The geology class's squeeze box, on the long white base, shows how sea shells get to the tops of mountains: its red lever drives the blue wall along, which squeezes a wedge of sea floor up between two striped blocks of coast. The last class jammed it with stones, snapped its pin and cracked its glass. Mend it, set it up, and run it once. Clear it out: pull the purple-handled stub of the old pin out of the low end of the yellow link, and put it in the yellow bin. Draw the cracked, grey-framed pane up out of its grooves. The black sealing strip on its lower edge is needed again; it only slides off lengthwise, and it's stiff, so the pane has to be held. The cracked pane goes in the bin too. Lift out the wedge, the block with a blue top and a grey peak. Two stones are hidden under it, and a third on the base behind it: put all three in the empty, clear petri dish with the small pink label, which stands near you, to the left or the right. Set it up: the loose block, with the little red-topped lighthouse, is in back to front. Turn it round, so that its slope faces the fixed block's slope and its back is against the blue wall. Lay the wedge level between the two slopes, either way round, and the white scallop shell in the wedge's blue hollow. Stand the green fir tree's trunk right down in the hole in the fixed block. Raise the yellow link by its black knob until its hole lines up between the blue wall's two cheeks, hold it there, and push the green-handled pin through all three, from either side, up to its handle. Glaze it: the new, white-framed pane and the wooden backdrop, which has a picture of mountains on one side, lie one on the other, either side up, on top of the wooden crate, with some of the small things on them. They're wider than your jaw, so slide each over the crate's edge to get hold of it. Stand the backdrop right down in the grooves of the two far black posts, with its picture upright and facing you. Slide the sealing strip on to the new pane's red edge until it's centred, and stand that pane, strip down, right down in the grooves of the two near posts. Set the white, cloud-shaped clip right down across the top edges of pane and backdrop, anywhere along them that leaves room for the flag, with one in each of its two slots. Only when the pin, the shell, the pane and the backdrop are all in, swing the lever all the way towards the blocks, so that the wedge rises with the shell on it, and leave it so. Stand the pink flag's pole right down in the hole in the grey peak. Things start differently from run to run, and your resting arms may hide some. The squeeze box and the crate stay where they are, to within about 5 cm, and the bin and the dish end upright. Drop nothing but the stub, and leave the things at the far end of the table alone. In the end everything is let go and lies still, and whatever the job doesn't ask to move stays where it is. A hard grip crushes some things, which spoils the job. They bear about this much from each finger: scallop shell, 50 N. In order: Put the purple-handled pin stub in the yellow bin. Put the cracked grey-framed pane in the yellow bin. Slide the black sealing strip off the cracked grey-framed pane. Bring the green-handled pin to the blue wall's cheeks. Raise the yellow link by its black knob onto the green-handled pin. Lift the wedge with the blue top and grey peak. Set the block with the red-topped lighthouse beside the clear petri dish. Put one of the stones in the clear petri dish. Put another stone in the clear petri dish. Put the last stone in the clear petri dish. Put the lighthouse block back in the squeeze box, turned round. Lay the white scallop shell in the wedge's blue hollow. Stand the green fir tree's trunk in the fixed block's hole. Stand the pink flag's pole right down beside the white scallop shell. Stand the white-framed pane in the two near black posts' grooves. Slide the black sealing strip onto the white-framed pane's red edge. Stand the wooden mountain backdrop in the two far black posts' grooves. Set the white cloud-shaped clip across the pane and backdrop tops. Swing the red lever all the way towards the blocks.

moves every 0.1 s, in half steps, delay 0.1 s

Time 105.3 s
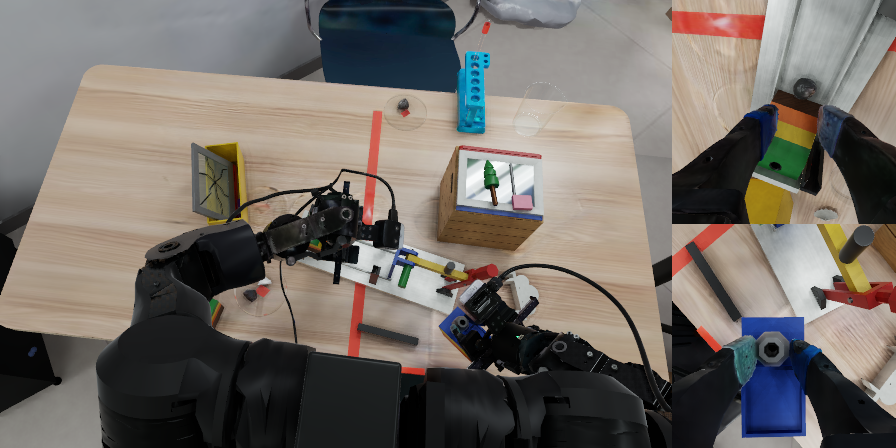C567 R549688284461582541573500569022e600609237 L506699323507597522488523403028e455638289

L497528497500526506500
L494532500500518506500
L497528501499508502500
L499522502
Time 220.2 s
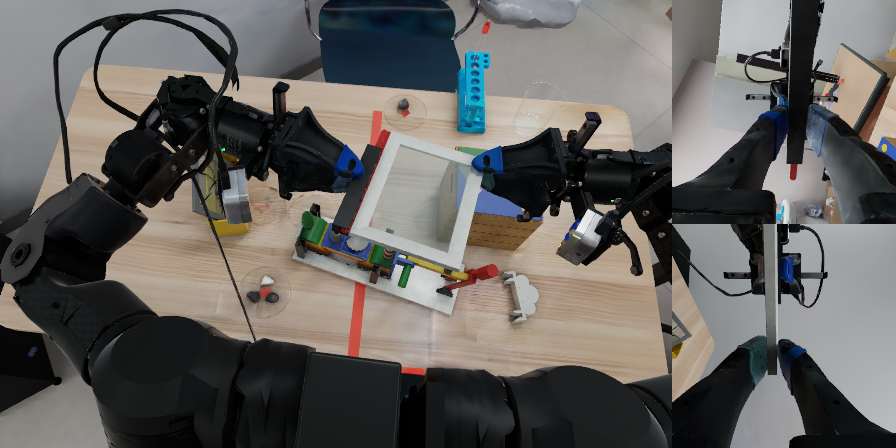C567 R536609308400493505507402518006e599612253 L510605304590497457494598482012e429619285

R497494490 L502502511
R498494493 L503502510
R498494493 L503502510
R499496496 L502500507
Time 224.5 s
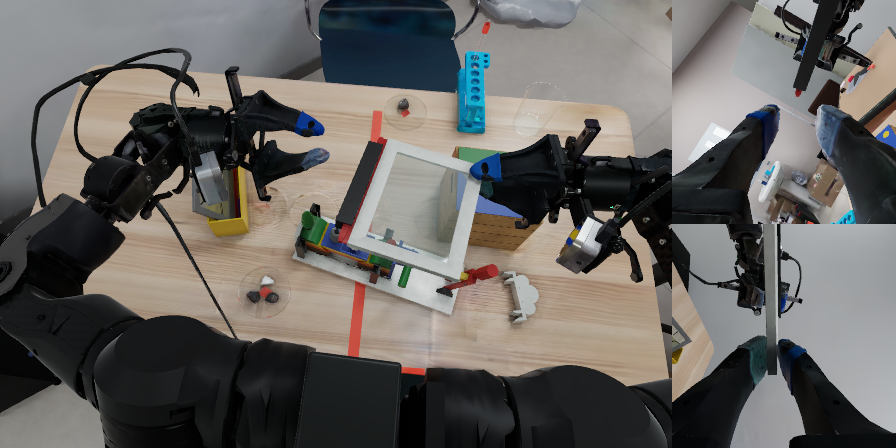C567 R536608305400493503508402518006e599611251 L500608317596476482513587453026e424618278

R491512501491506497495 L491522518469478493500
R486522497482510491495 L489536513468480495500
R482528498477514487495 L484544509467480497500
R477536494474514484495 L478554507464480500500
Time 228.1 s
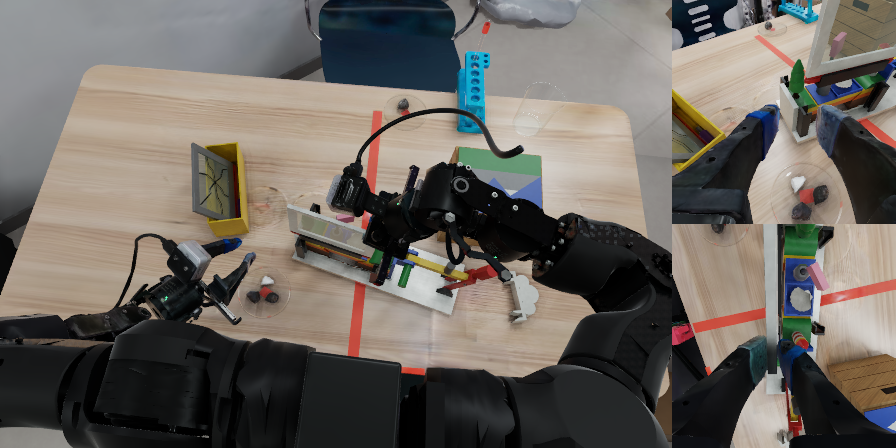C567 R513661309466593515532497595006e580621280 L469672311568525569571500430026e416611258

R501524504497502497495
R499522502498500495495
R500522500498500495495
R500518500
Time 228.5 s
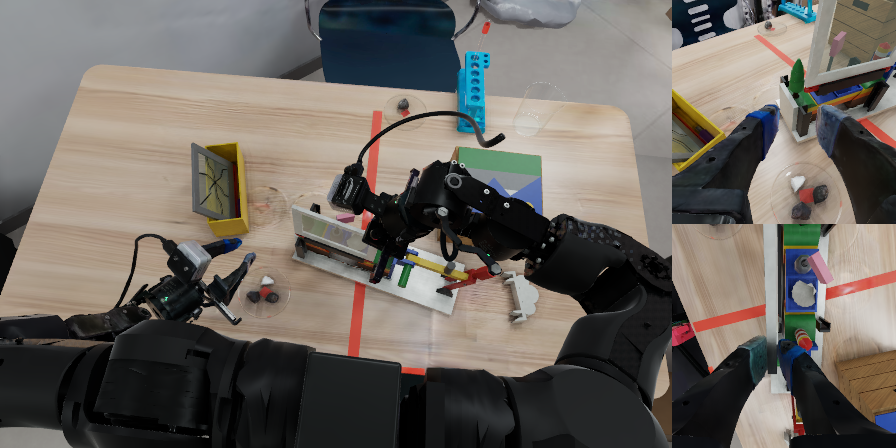C567 R514664311468594513536500593006e579623280 L469672311568525569571500430026e416611258

R499520496
R498522495499498497495
R498524495
R499518496
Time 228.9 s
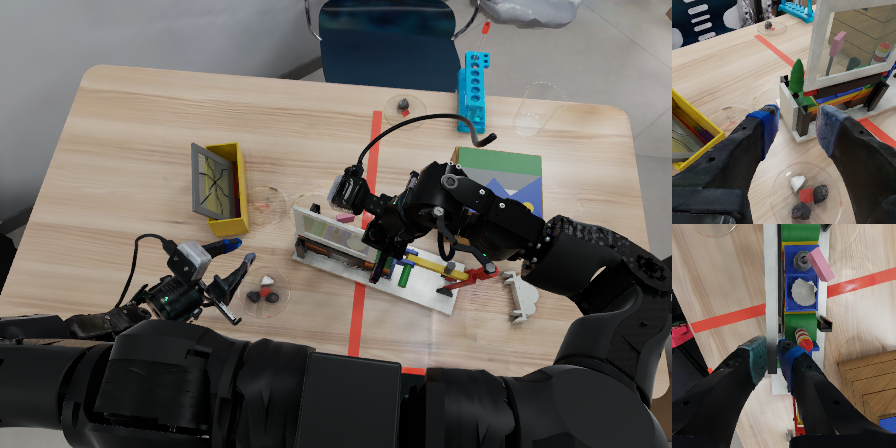C567 R514667311469594512537501593006e578624279 L469672311568525569571500430026e416611258

R498512495
R498508495e494510498
R498508495e494510498
R497504497
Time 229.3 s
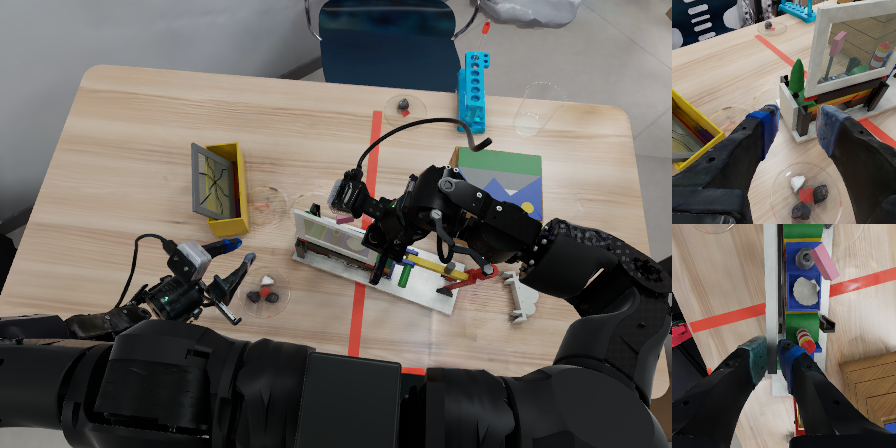C567 R514669310469595510536501593006e578624279 L469672311568525569571500430026e416611258

R496498505
R497498503
hold
hold
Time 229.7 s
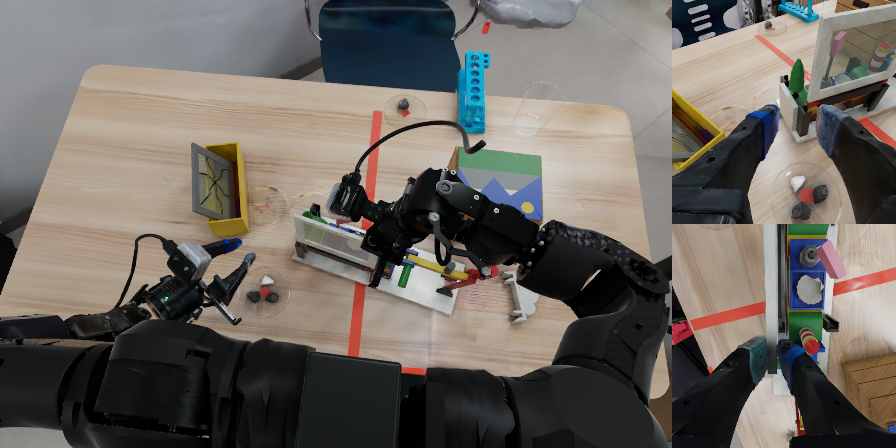C567 R514670310470595510535501593006e578625279 L469672311568525569571500430026e416611258

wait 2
R500502500
R499504502
R499508502
R500514500
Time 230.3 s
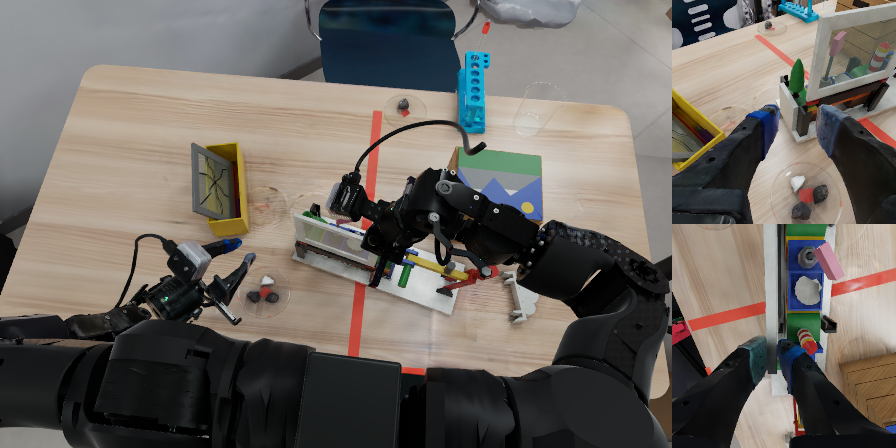C567 R514670310470595511535500594006e578625279 L469672311568525569571500430026e416611258

R501518498
R501520498
R499516496
R500516494
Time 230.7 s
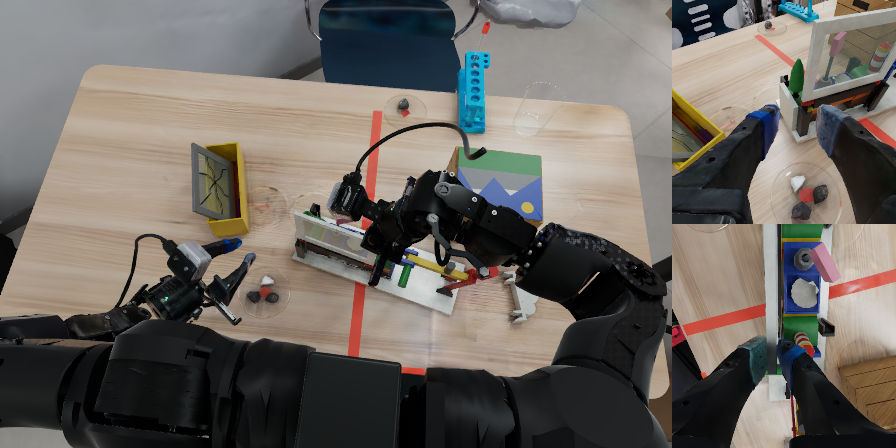C567 R514672311469594512536500593006e577626278 L469672311568525569571500430026e416611258

R500518494e493518491
R502520494e493518491
R499520491
R502522494
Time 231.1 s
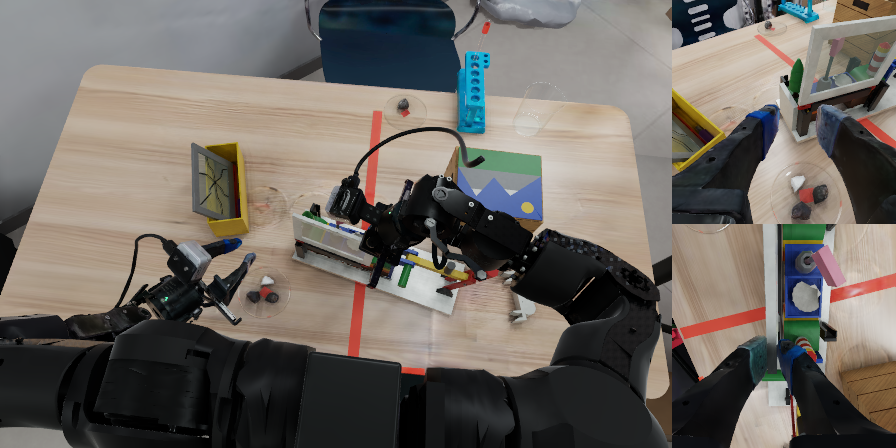C567 R513674311468594513535499594006e577628277 L469672311568525569571500430026e416611258

R503522492
R500500500500500500495
R500500500
hold
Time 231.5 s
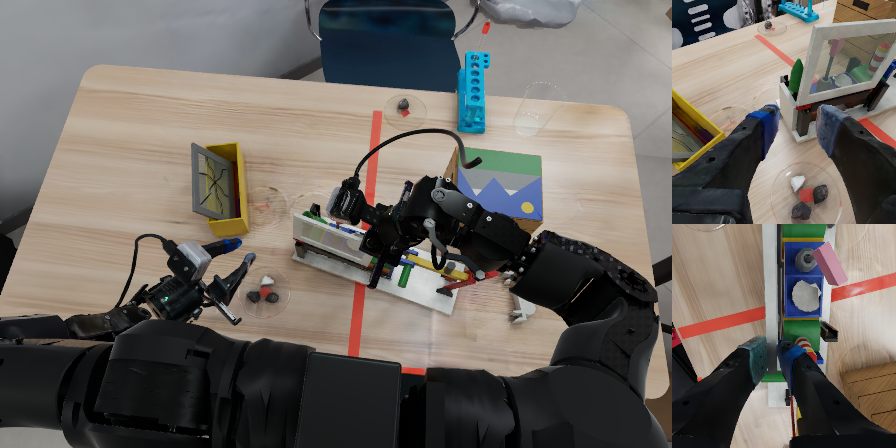C567 R514675311469594512535499594006e576629277 L469672311568525569571500430026e416611258

hold
R501506498
R503508499
R503514499
R501518496
R503518497
R506520496
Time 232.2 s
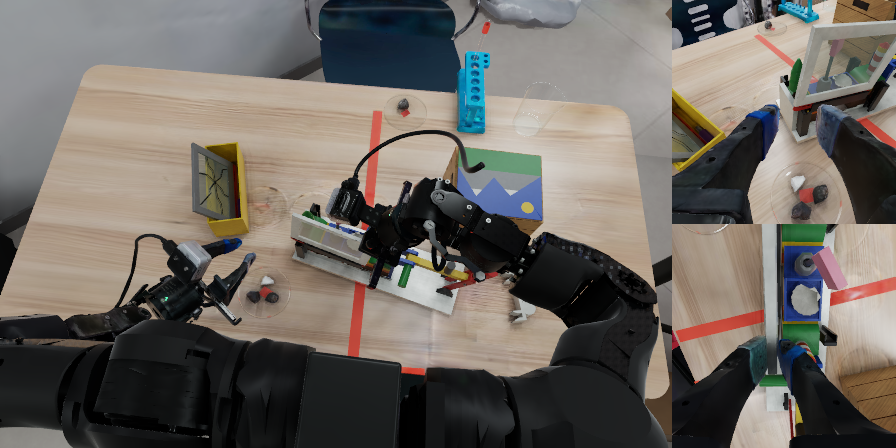C567 R513675312467594513534499594006e576629276 L469672311568525569571500430026e416611258

R506522496498502495495e491516490
R506522496496502494495e491518490
R501520496
R503520499
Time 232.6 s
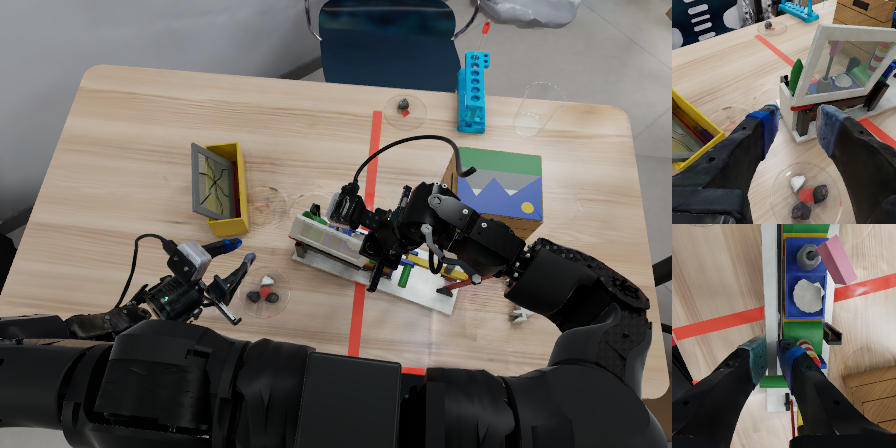C567 R514679311469594512535499594006e575631275 L469672311568525569571500430026e416611258

R501518496
R499518496
R499520496
R501520498
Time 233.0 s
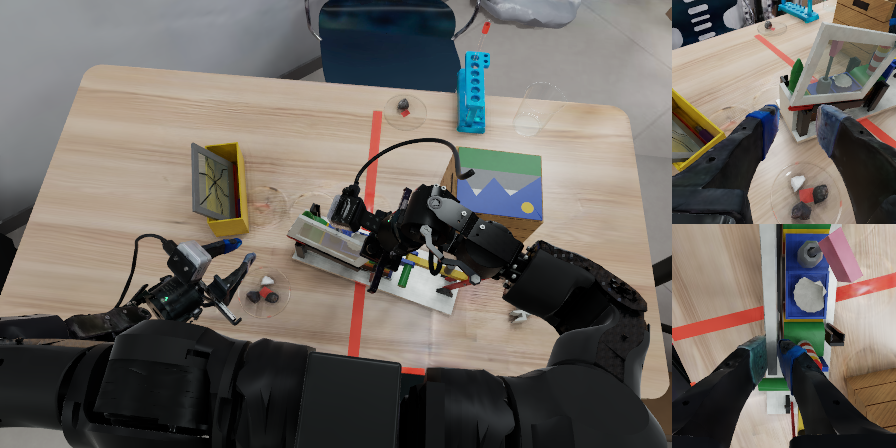C567 R514681311469594512535499594006e575632275 L469672311568525569571500430026e416611258

R501520498
R499520497e488516491
R499518497499500497495e488516491
R497512497
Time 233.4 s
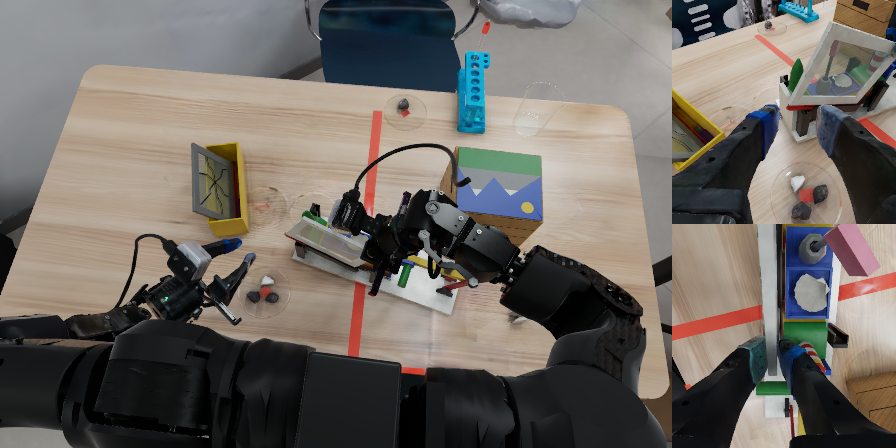C567 R515684311470595512534499594006e575634273 L469672311568525569571500430026e416611258

R496508499
R496506499
R496504501
R494500500
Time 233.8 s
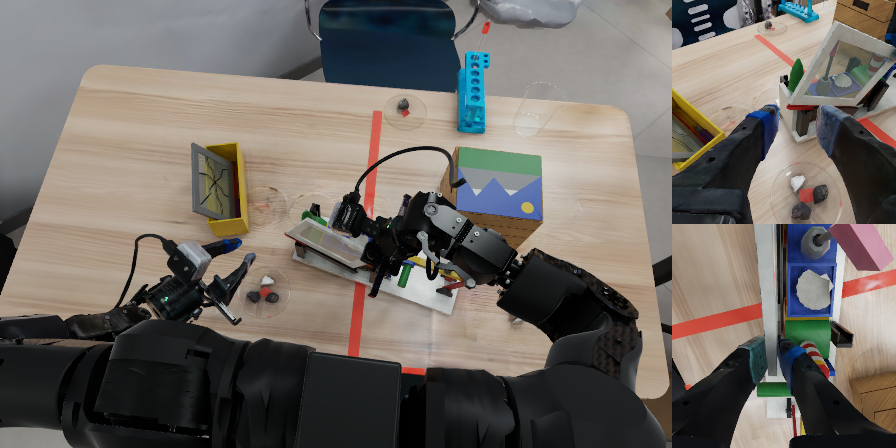C567 R515685311471595511535500594006e574635273 L469672311568525569571500430026e416611258

R494500500
R494500500
R494500500
R494500498
R494500498
R494500498 L510490508502500501480
R496500499 L521480514504500499480
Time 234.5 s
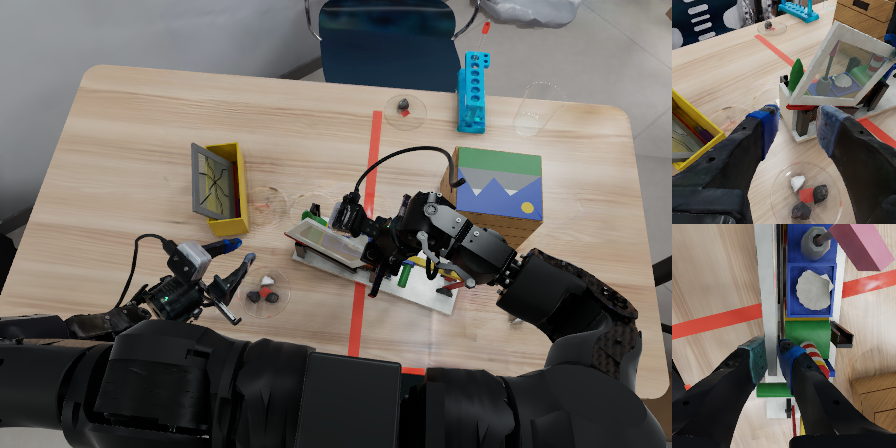C567 R515685311471595511535500594006e574635273 L469673311568525569571500430020e416611258

R496500499 L539462521506500496492
R496500499 L551452529508500496500
R496500499 L541460523508502496500
R496500499 L543466522506502496500
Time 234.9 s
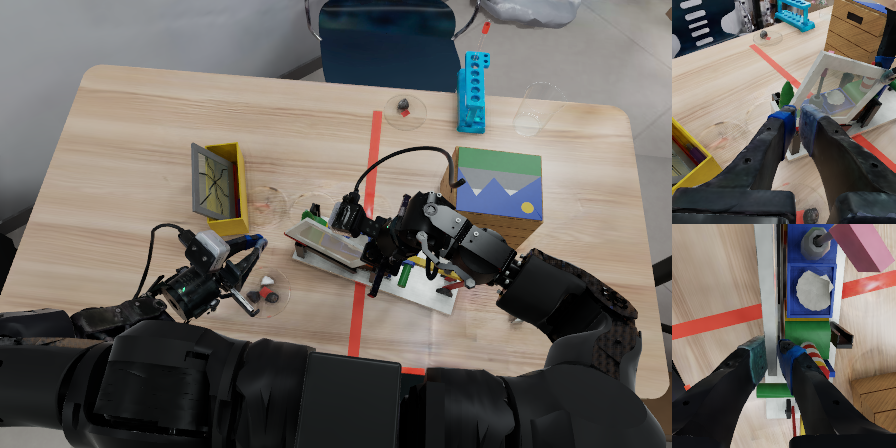C567 R515685311471595511535499594006e574635273 L476668314569523569571500429003e416611259

L554468526505500498500
L551464523506502494500
L552476521506502496500
L558486523
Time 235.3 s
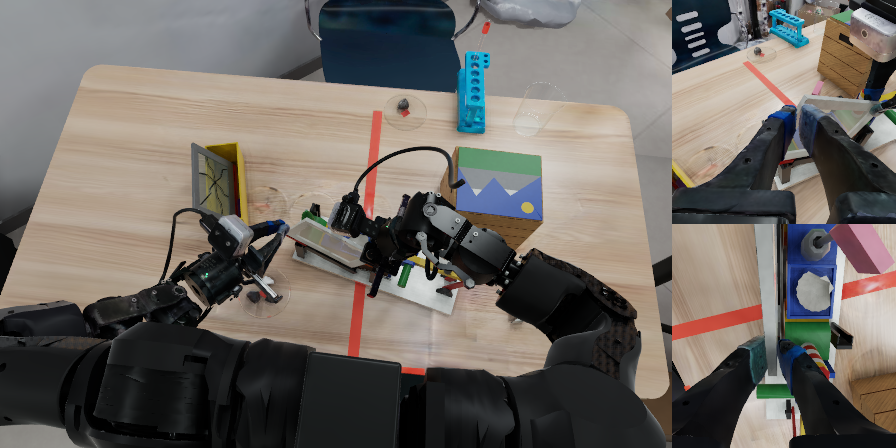C567 R515685311471595511535499594006e574635273 L485664318569522569570500429003e417615260

L558492521
L544500520
R502494501 L524504515
R503486503 L509504510
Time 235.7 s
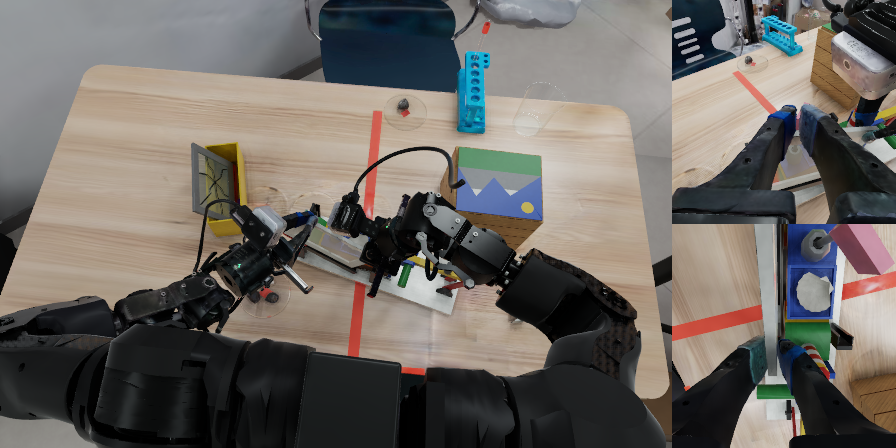C567 R514685311471595512535499594006e574635273 L495663321570520569570500429003e420622262

R504476501 L502502505
R506466502501502496495
R506460506
R504456508
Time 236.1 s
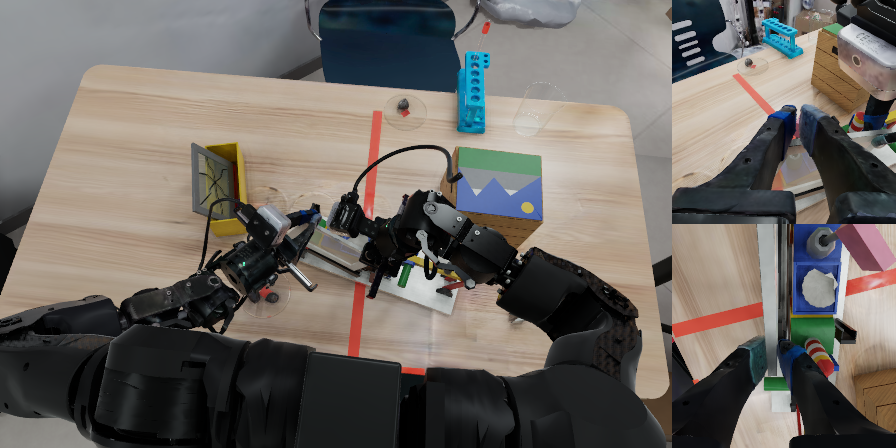C567 R514682309472595510535501594006e574634273 L496664321570519569570501429003e421624262

R507456509503500499495
R507460509
R509468510
R510474508e514472516
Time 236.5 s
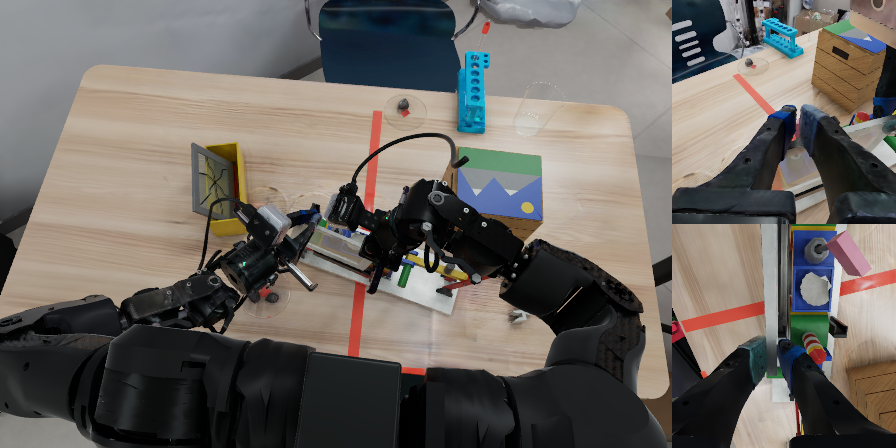C567 R514676309472595509534501594006e574632275 L496663322570519569570501429003e421624262

R508476507e515470518
R512480507504500495495 L498504499
R509482503 L496506499
R508482501 L496506499
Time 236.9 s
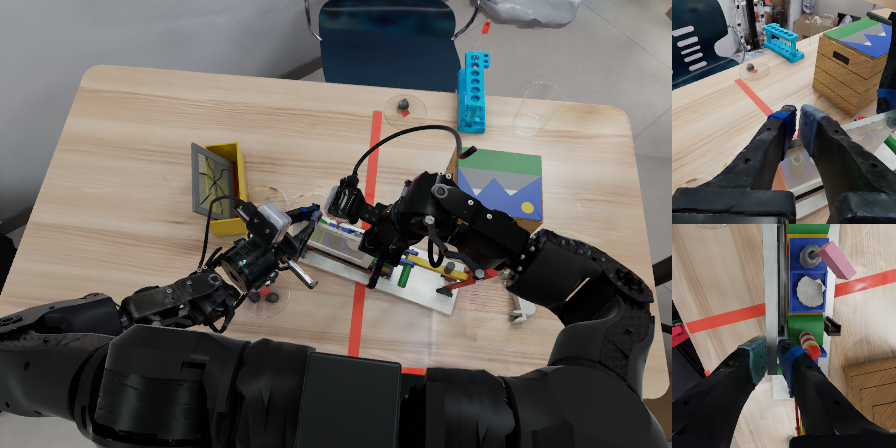C567 R514672310471595510536501593006e575629277 L496662322570518569570502429003e421624263

R508482501 L496506499
R506486500e507482509 L498506499
R506490502e507484509 L498506499
R508494503 L498504499
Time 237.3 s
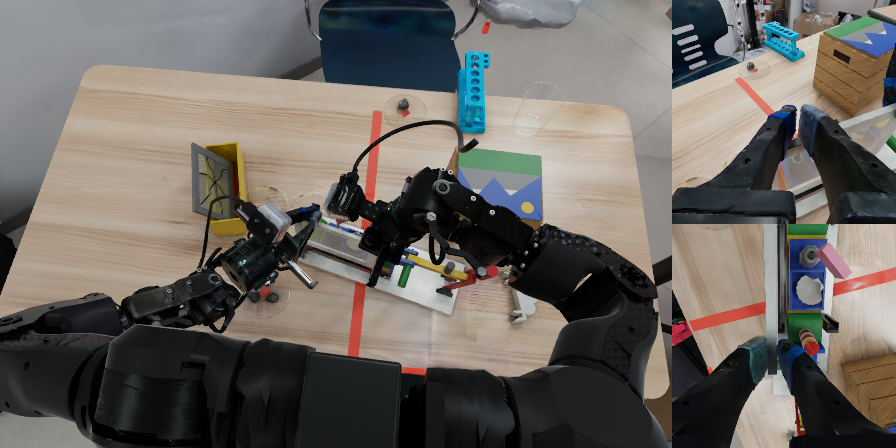C567 R514670310471595510536501593006e576628278 L496663322570518569570502429003e421624263

R508496503
R508498503
R509498503
R508498503
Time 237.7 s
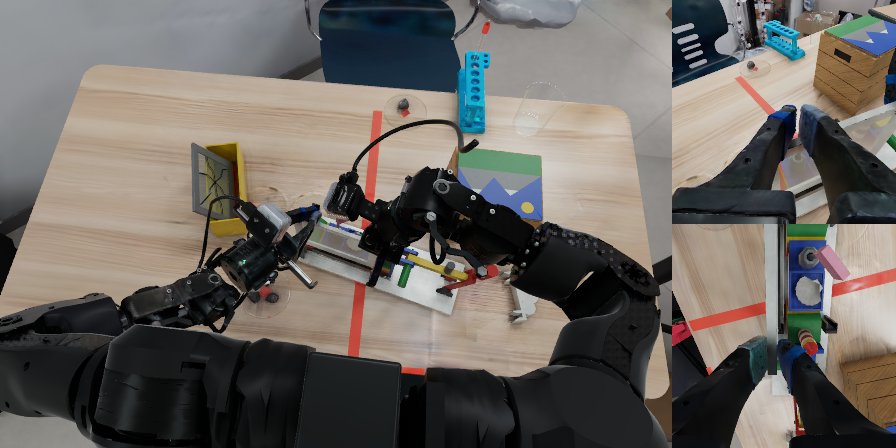C567 R514670310471595511535500594006e576627279 L496663322570519569570502429003e421624263

R506498502
hold
hold
hold
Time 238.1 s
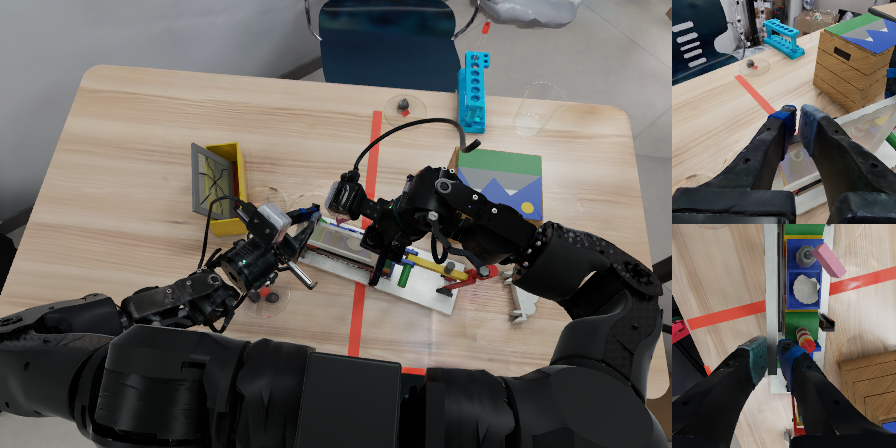C567 R514669310471595511535500594006e576626279 L496663322570519569570502429003e421623262

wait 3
L497492497
L494486494
R501502498 L483478481
R503506499499498502495 L473472475
R501506496501498504495 L464490464500502500500
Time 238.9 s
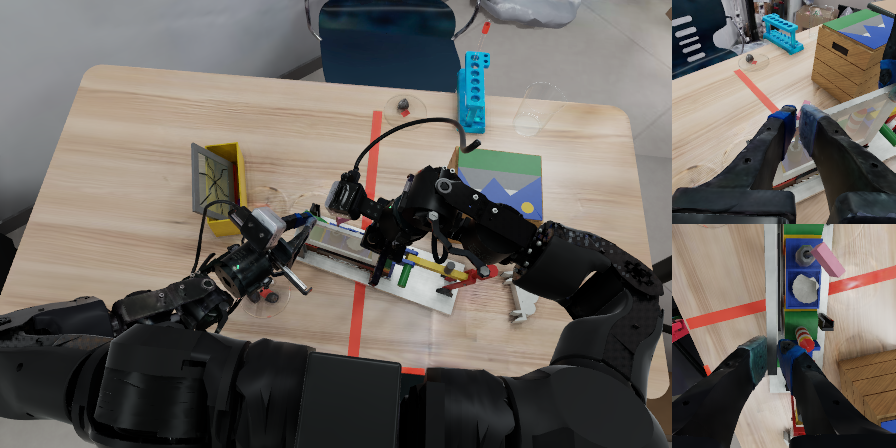C567 R514669311471595512535499594006e577626279 L493663319569521569570501429003e419620261

R503506497502500507495 L459508455497504503500
R501506496 L474510467
R501504498501500504495 L479522475495504507500
R499504497 L475534476493506508500
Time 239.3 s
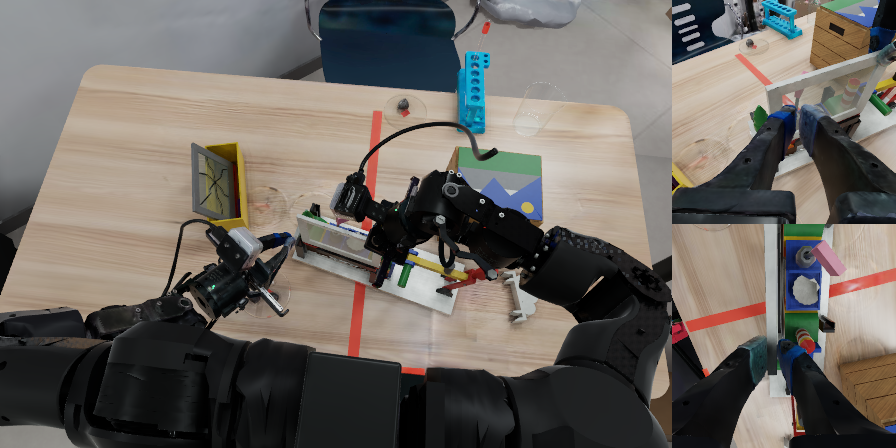C567 R515670310468594512535500594006e578626277 L486665312570526567569501428003e416613259

R501506498501500504495 L470540476492506510500
R501506498 L475534480495506509500
R501508498 L485526484496506505500
R501510498 L487520489499504504500
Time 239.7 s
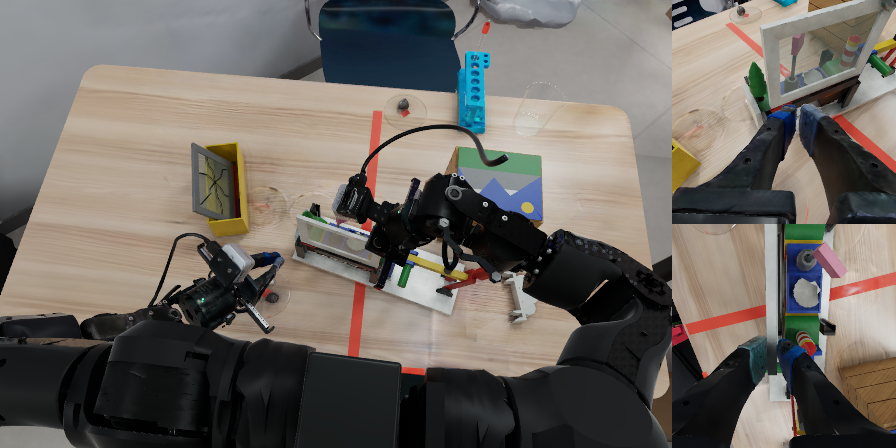C567 R515670310466593513535499594006e579627276 L481674307570535562566500425003e416612259

R501510496 L490514492499504502500
R503510497 L494510494499504502500
R505510498 L499504497
R505508498 L499504497501502498500
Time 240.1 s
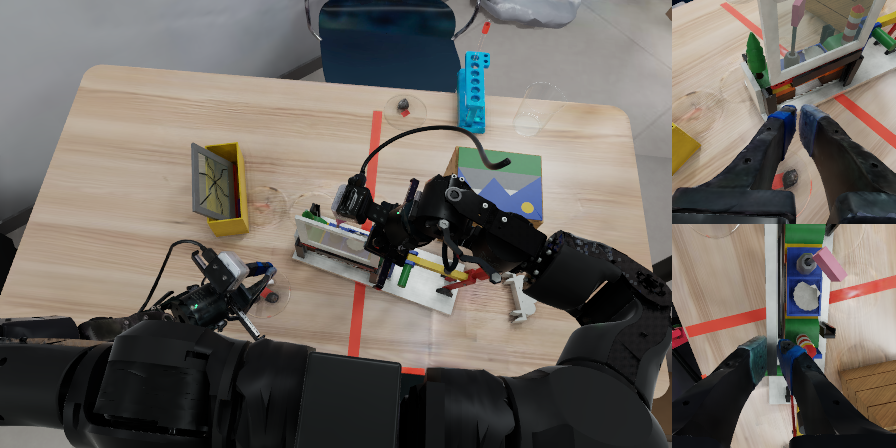C567 R514670310465593514534499594006e579627276 L478678305569540560565501424003e416612259

R505508498 L499504496500502500500
R505510498 L501504496
R505510498 L501502498501502498500
R505510498 L501502498
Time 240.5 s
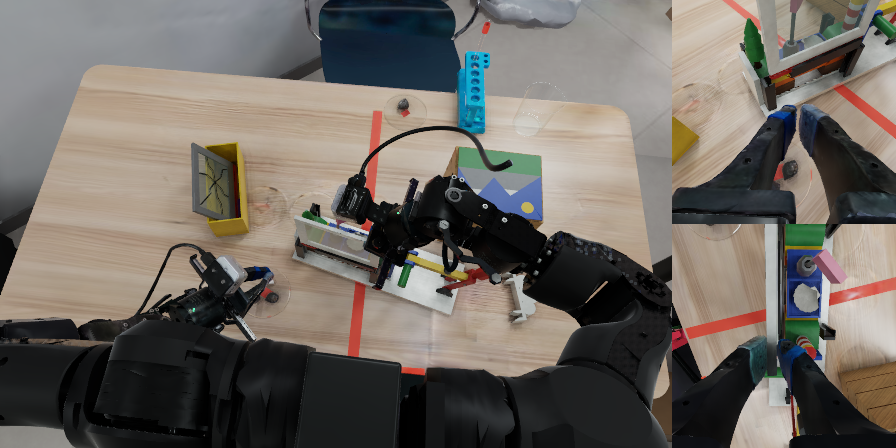C567 R514670310464592514534499594006e579627276 L477681303569542559564501423003e416613259

R505508498 L504498501
R505508498 L508494503
R505508498 L508490503
R505508498 L508490503
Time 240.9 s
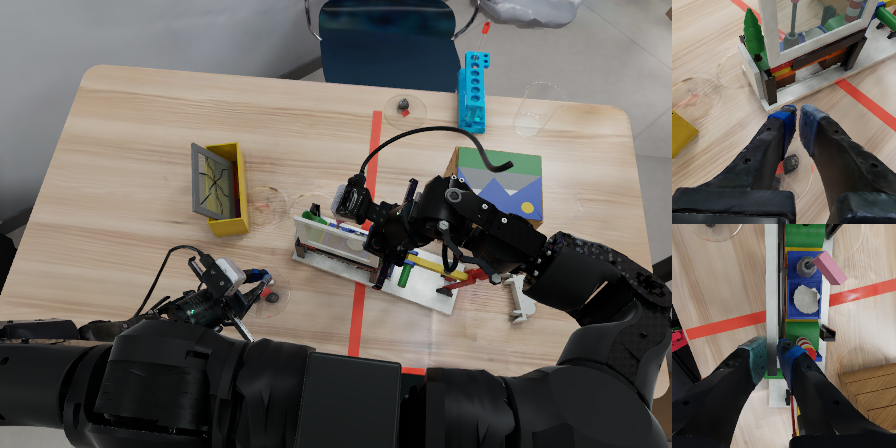C567 R514670310464592514534499594006e579627276 L476682303569543558564501423003e416613259

R505508498 L508490503
R505508498 L508490503
R505508498 L505494504
R505508498 L503496503
R505508498 L503496503
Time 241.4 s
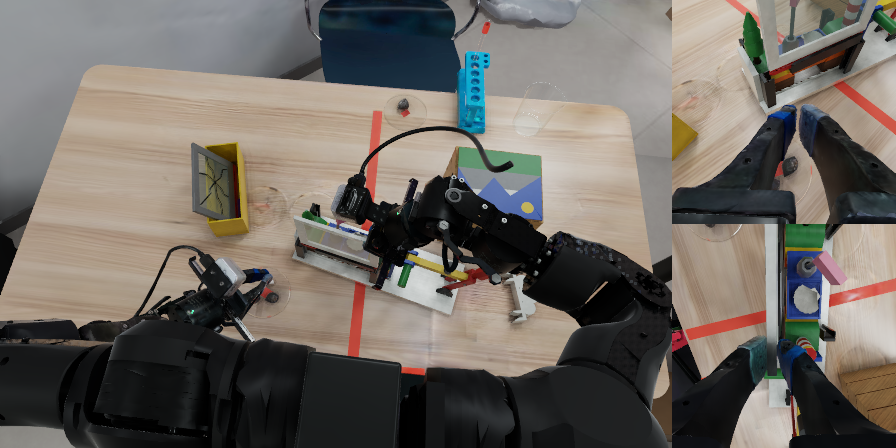C567 R514670310464592514534499594006e579627276 L477681303570542558564501423003e416613259

R505508498 L501498503
R505508498
R504504499 L502500513500498500500
R506500500 L502502524500496500500
R503498499497502501495 L501508543502492501500
R501498498499500502495 L499514555502488501500
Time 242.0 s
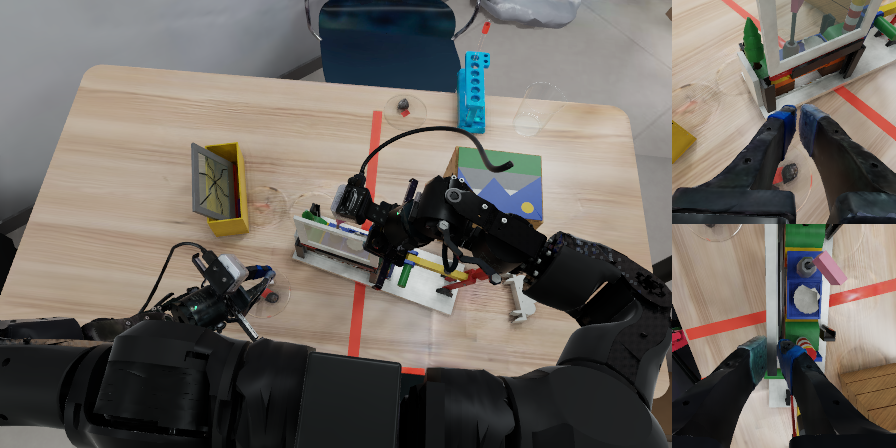C567 R514670310464592514534499594006e579627276 L478682305569541559565500424003e417615259

R501502498501500504495 L503514563502486501500
R498504499502500507495 L503516563502486501500
R499504497 L501508543502490501500
R499508496 L500508534500492500500
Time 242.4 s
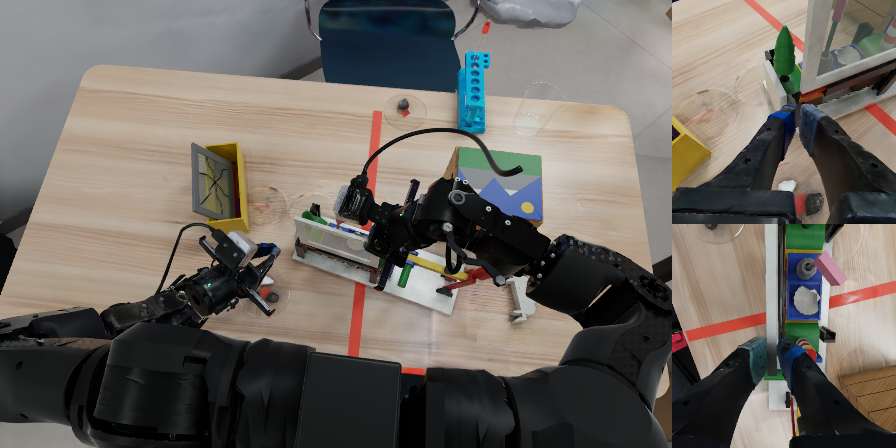C567 R514670310461591515534499594006e580627275 L479685316564541565571500430003e420621261

R501512496 L502510535500492500500
R504512495 L504508531
R504512495 L507508522
R504510495e495514492 L508510518
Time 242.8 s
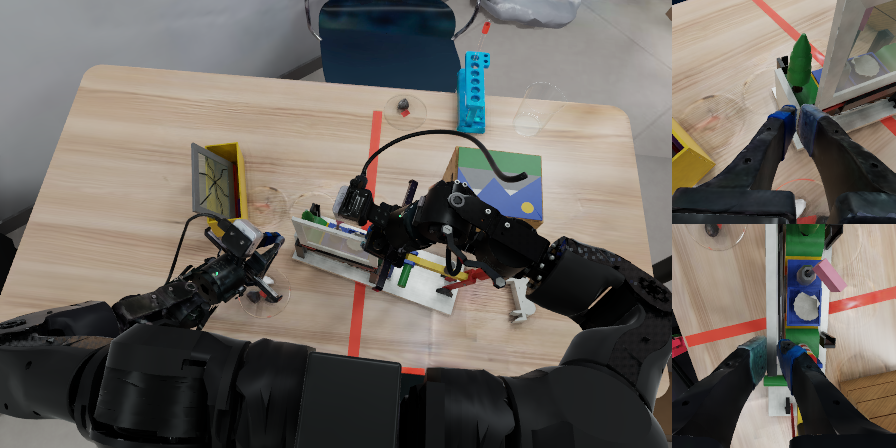C567 R513670311459590516534499594006e580628274 L480686321562540567573500432003e422625262

R504510495e495514492 L510508514
R506512494 L509506512
R508510496 L509508512
R508510496 L509508510
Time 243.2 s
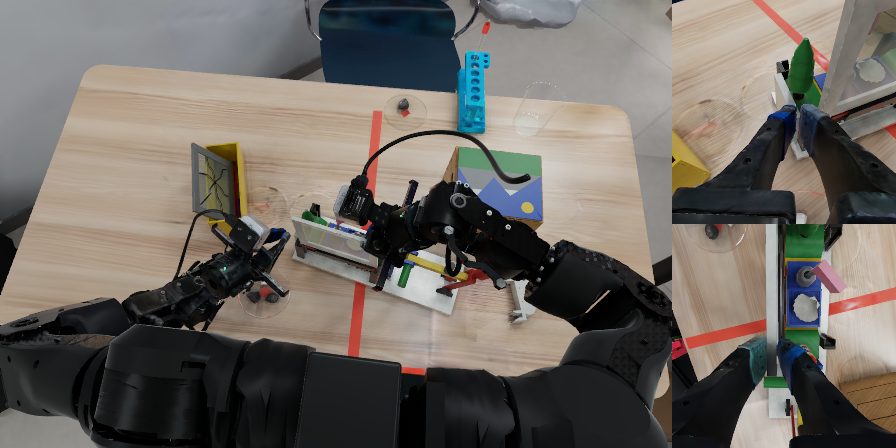C567 R513671311459590516534499594006e580629273 L482688324562540568574500433003e423627263

R508510496495502496495 L504506506
R508510495495502496495 L502504507
R508512495495502496495 L502504507
R506512494 L502502505
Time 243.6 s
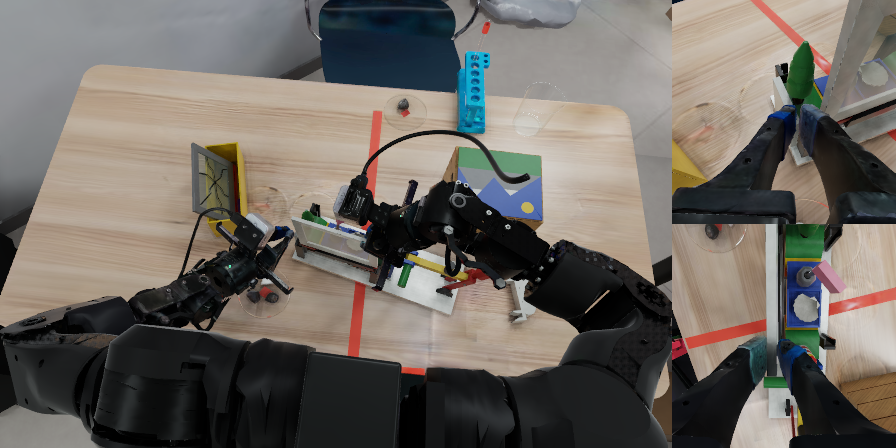C567 R513671311459590516534499594006e580629273 L484689325562540568574500433003e424629263

R506512494 L499502504
R506510494 L497502503
R506510496 L497502503
R506510494
